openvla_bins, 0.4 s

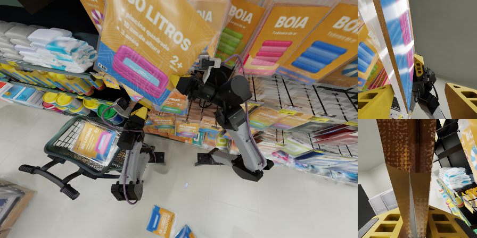R -14 -136 355, -92 -37 -15, 13 -63 77, 15. L -119 -55 413, 60 -54 -59, -9 69 -72, 61. Camera 1731, -1 -43 -90

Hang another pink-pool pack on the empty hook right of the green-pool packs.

145 125 149 145 160 133 0 102 130 142 150 97 57 184
